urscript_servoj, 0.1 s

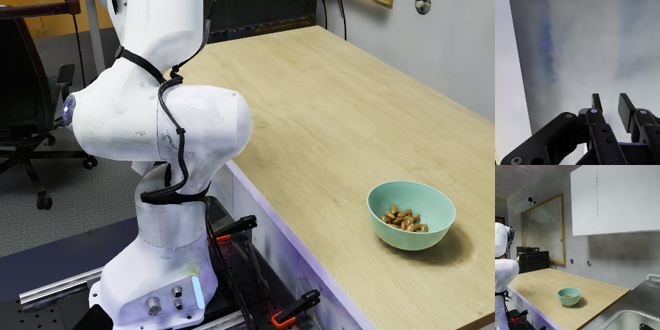R joints 62 36 22 -133 -101 118 78, 195 471 -99, 78 14 -61, -62 1 -79, 24. Camera -209 -665 642, 39 74 -55, 89 -46 0
servoj([1.0808, 0.6270, 0.3885, -2.3162, -1.7603, 2.0513, 1.3644])
rq_move(185)

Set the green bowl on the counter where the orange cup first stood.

servoj([0.9480, 0.2296, 0.4972, -2.5025, -1.3991, 2.3118, 1.0619])
rq_move(151)
